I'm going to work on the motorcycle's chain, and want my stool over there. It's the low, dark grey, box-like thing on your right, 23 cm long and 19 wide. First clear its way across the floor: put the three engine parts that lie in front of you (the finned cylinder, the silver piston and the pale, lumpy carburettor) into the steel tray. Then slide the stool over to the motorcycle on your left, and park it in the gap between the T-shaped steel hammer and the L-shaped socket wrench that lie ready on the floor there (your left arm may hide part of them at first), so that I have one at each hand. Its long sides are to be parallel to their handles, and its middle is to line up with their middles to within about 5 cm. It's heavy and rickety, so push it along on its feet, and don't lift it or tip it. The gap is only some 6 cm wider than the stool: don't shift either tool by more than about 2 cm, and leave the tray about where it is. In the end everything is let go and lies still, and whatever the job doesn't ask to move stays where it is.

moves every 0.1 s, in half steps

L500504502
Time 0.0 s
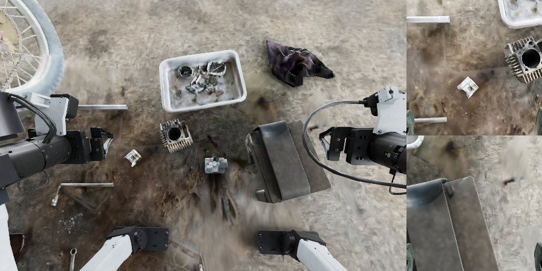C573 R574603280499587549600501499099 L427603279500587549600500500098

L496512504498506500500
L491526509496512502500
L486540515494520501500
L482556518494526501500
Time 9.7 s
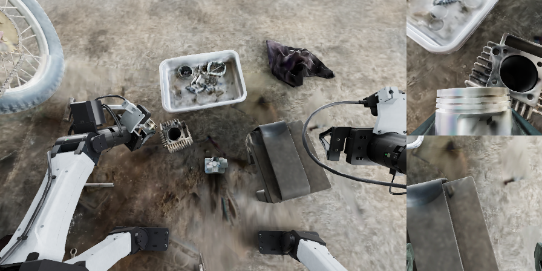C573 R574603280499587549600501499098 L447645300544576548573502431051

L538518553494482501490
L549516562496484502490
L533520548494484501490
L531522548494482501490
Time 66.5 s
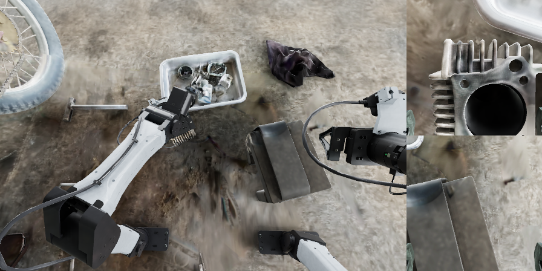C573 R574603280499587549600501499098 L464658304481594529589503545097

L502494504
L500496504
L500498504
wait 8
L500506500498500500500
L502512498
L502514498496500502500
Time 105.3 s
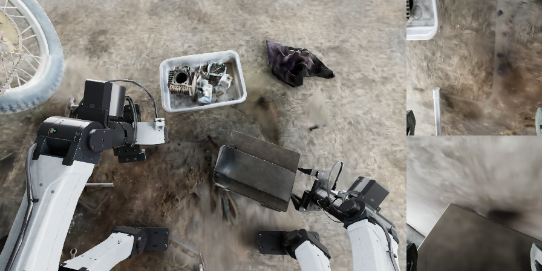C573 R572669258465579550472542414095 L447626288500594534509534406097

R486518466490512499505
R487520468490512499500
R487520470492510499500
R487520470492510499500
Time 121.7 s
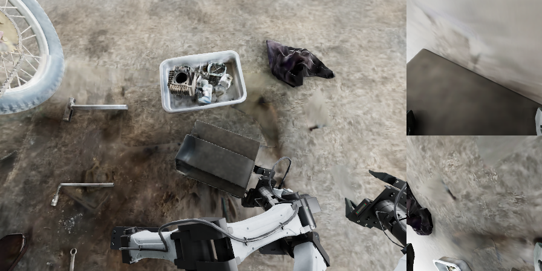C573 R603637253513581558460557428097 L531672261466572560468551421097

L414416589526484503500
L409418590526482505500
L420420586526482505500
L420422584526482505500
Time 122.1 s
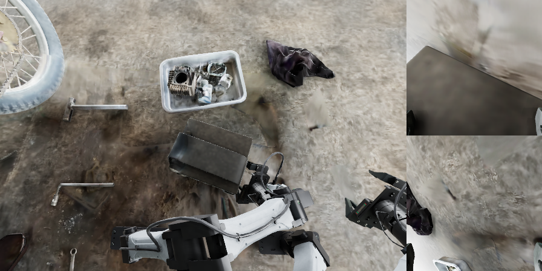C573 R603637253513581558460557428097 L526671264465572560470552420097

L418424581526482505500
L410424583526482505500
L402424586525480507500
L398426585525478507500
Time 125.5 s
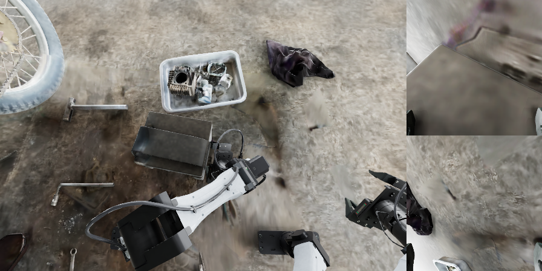C573 R603637253513581558460557428097 L497669281458571557483555419097

L451452525519490510500
L443444526525488511500
L435436527530486515500
L424432528532484518500
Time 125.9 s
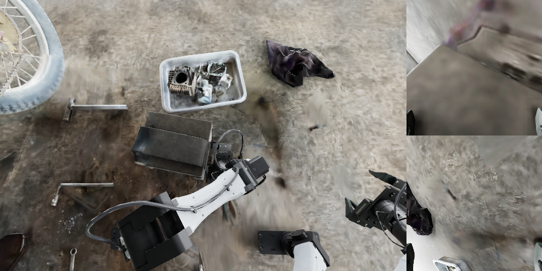C573 R603637253513581558460557428097 L497669280457570558482556419097

L414428531532482518500
L405430536530480515500
L397430541531478514500
L392430546531476514500
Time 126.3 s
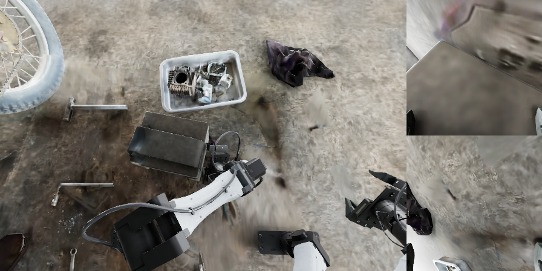C573 R603637253513581558460557428097 L493669280455568558482557420097

L390432548529474511500
L390434548529476511500
L390436544527476513500
L391436542527478513500
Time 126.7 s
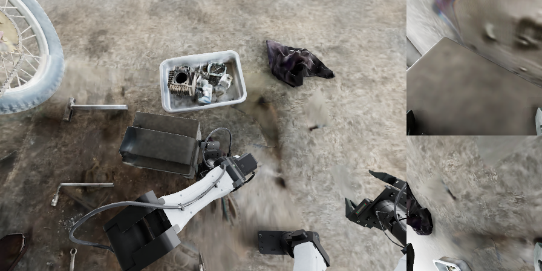C573 R603637253513581558460557428097 L486668282452567557486558420097

L391440540525478513500
L389440538525478515500
L387442536522476517500
L384442533522476519500
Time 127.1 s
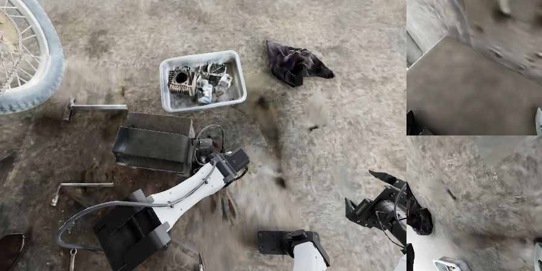C573 R603637253513581558460557428097 L481667284450567555490559420097

L384444531522478519500
L382442529522478519500
L382444527522478521500
L380444525522480521500
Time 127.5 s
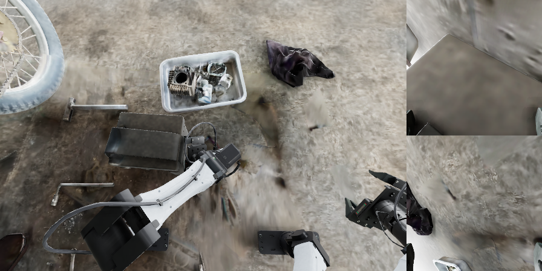C573 R603637253513581558460557428097 L474666285448566554492560420097

L379444521520480522500
L379444519520480522500
L379444517519478524500
L379446517520478522500
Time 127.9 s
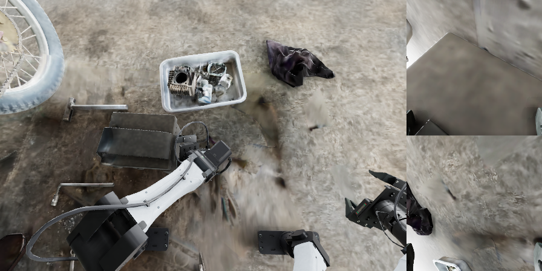C573 R603637253513581558460557428097 L468666286447566553494560420097

L378446514519480524500
L376446512519480524500
L372446510519478528500
L372446508519478528500
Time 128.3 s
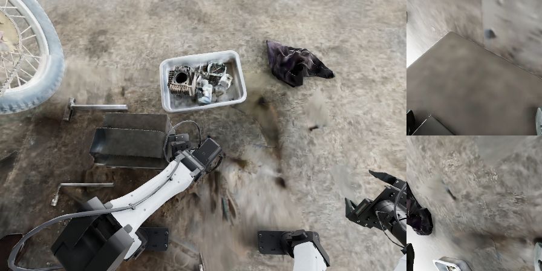C573 R603637253513581558460557428097 L461665287447566553496561421097

L373448506517478530500
L371448502515478530500
L369448501515476532500
L369448499515478532500
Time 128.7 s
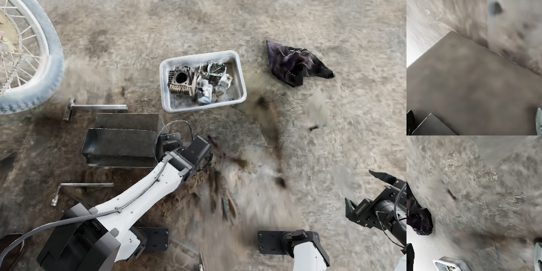C573 R603637253513581558460557428097 L455665287447566552497560420097

L369448497515476532500
L368448495514476534500
L368448493512476536500
L366448491512474536500
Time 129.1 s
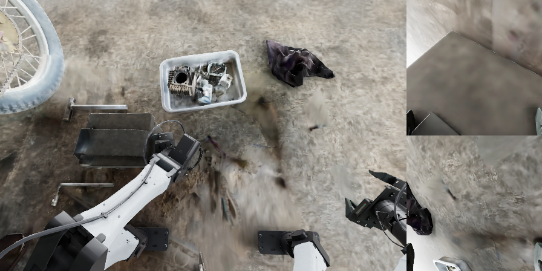C573 R603637253513581558460557428097 L448664287447567552498560420097

L364446489512474536500
L500500500500500500500
L500500500500500500500
L498498502502496504500
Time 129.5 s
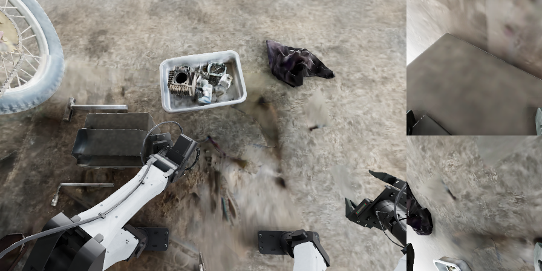C573 R603637253513581558460557428097 L447666287447568551498559419097

L493490505504496500500
L495488506
L495488506
L500498514502500498500
L504506523499502494500
L507516527495504491500
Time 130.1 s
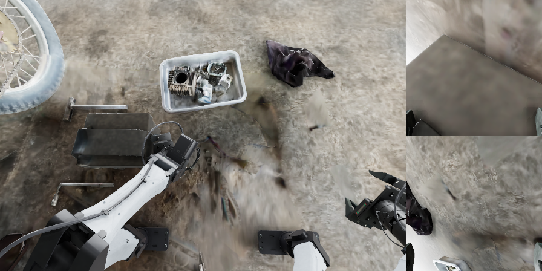C573 R603637253513581558460557428097 L447667287447568550499558419097

L510520535495506487500
L491502527501502494500
L472484517504496500500
L455466507511490511500
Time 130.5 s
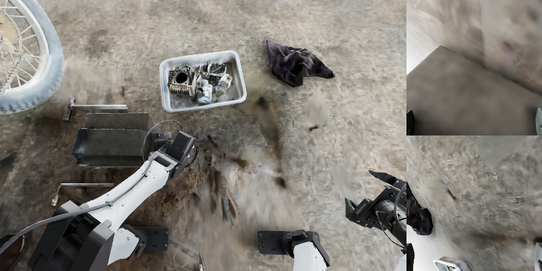C573 R603637253513581558460557428097 L447670289449570549499557418097

L439452501516484520500
L426442496521480527500
L414430492524476535500
L404426491526472537500
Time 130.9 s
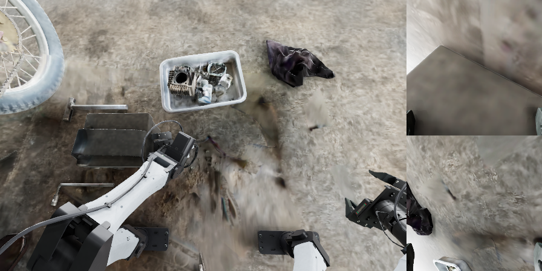C573 R603637253513581558460557428097 L447670289449570549498557418097

L392420492528470539500
L382420491528468539500
L370422493526466539500
L366424495526466539500
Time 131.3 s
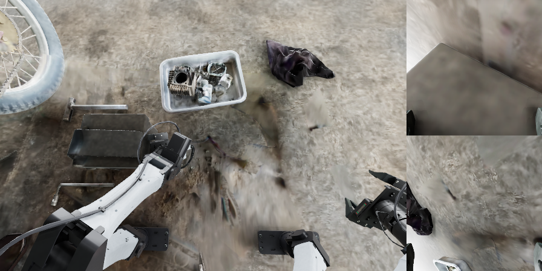C573 R603637253513581558460557428097 L443669288447570549499557418097

L364426495524466537500
L368428491522468537500
L369430487520468536500
L369432483518468538500
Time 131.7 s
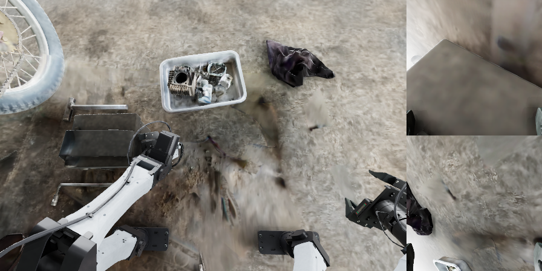C573 R603637253513581558460557428097 L436667288446569549501558419097

L367434483516468538500
L367436481514466538500
L368436479512466540500
L364436475511466542500
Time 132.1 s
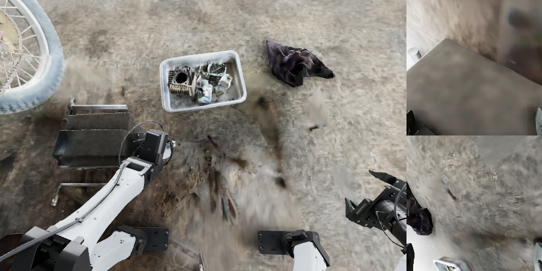C573 R603637253513581558460557428097 L430667289447569549502559419097

L364438473512466540500
L364438471510466539500
L367438469510464539500
L367438467508464539500
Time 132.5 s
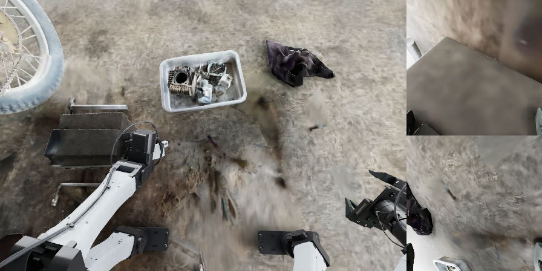C573 R603637253513581558460557428097 L425666289447569549501558419097

L365438467508462539500
L365438467508462537500
L365438465510462537500
L363440463508462537500
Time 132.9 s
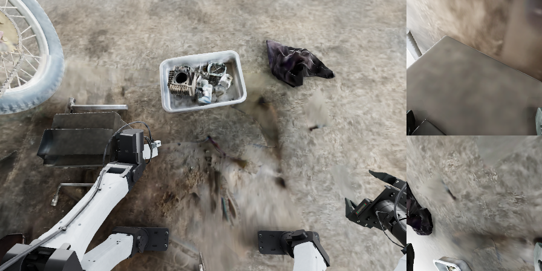C573 R603637253513581558460557428097 L417666289447569549501558419097

L364440461508462539500
L366440461506462537500
L364440459506460537500
L364440457504460539500
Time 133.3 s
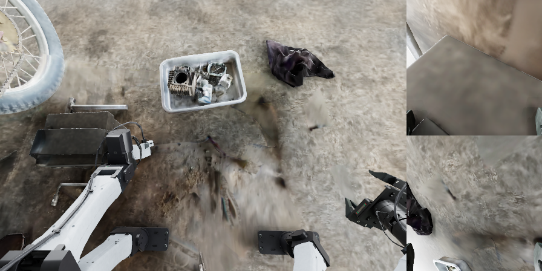C573 R603637253513581558460557428097 L411666289447569549501559419097

L364440457504460539500
L366442459504462537500
L368442459502462536500
L380444458502462536500
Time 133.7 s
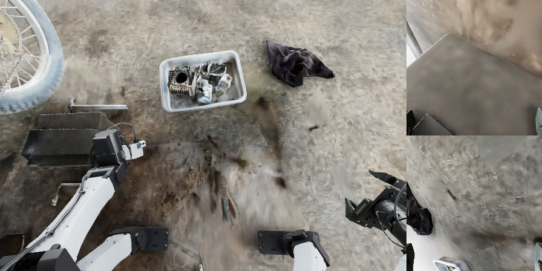C573 R603637253513581558460557428097 L405665288447569548502558419097

L390444459502462536500
L500500500500500500500
L500500500500500500500
L504498500
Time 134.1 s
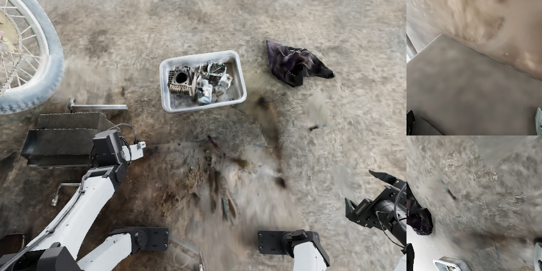C573 R603637253513581558460557428097 L404666287446570547502557418097

hold
L498494500
L498494500
L498494502
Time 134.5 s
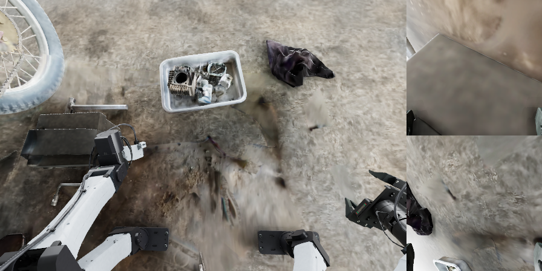C573 R603637253513581558460557428097 L405666287445570546502556417097

L498494500
L526480501
L554468502
L569450514510500499500
L541440527520496500500
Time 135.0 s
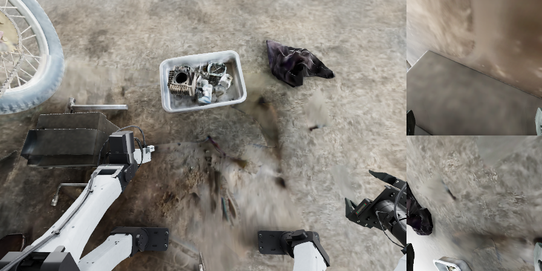C573 R603637253513581558460557428097 L413667284445573542500550413097

L537406528522494498500
L544376521516496498500
L537388528523498496500
L521420532527498497500
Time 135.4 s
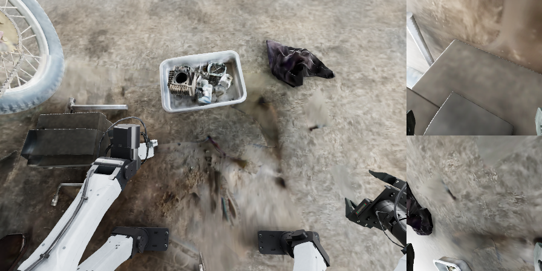C573 R603637253513581558460557428097 L418654286444571543501552415097

L506462517516498498500
L507476511510500497500
L507476513508502497500
L509476513508502497500
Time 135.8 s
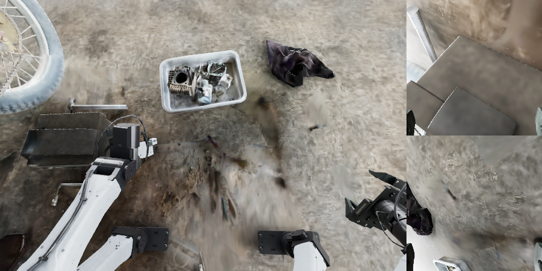C573 R603637253513581558460557428097 L418653286443570544502554416097

L509478513508502497500
L507484509506502497500
L504492504
L504498502
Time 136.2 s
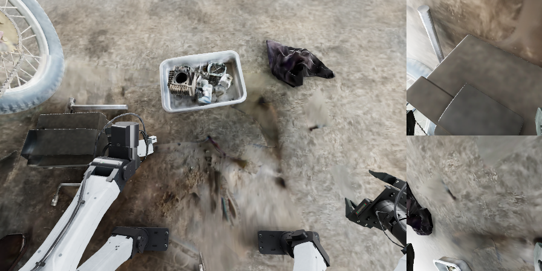C573 R603637253513581558460557428097 L418650287444569546502557418097

hold
hold
hold
hold
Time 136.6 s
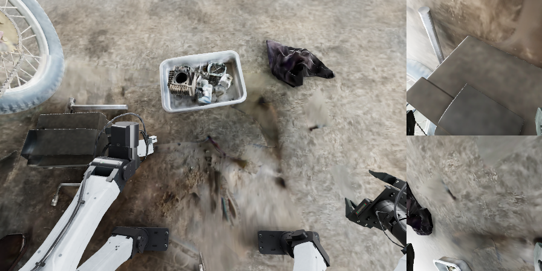C573 R603637253513581558460557428097 L419650287444569546502557418097

hold
hold
hold
hold
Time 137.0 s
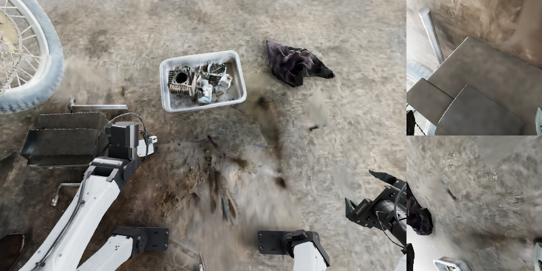C573 R603637253513581558460557428097 L419651287445569546502557418097

hold
hold
hold
hold
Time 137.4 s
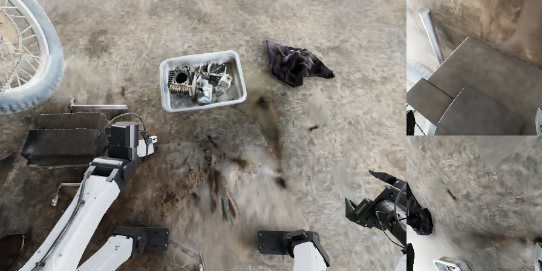C573 R603637253513581558460557428097 L419651287445569546502557418097

hold
hold
hold
hold
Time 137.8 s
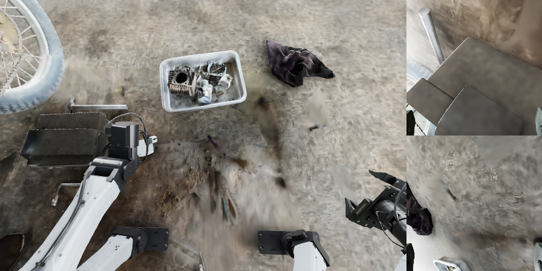C573 R603637253513581558460557428097 L419651287445569546502557418097

done
